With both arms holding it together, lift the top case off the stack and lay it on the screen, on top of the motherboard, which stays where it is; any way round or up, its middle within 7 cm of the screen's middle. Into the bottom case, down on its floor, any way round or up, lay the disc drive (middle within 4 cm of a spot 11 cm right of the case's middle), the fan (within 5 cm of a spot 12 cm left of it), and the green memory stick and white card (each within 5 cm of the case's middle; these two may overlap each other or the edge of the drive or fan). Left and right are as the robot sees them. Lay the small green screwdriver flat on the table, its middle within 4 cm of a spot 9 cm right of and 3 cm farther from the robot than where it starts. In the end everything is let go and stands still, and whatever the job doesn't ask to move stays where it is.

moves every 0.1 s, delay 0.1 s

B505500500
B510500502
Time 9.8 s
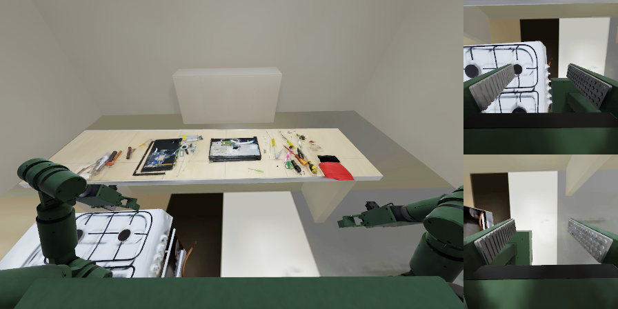C542 R611650315499595530600501499087e618637267 L395650338500596528600501498086e389633281 E500541

B515499503
B518499503
B519499503
B519499504
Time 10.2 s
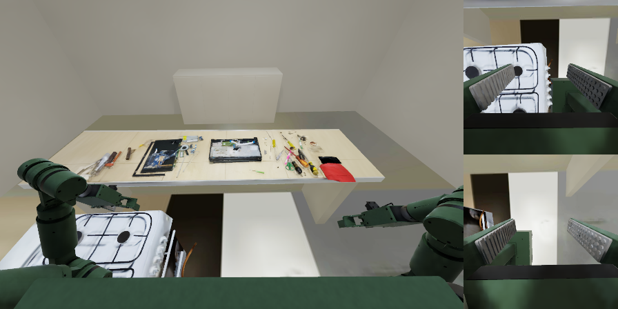C542 R607649316499595530600501501086e615637268 L391650335499596528600501499086e385633278 E500541

B519499504
B519499504
B520499504
B520498504
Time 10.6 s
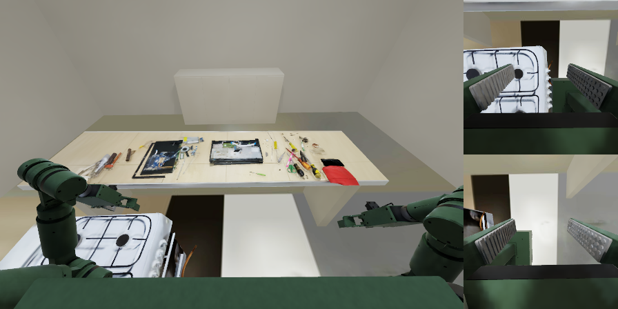C541 R608646316499595530600501500086e615633268 L392647337500596528600501499086e386629279 E500541

B520498504
B520498504
B519498504
B519499504
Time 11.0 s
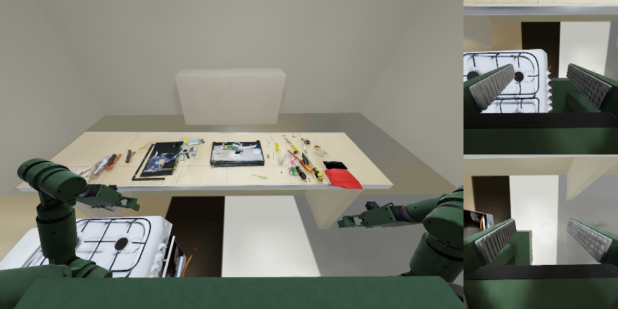C542 R608647317499595530600501500086e615634269 L392648337500596528600501499086e386630280 E500541

B519499504
B519499504
B520499504
B520499504
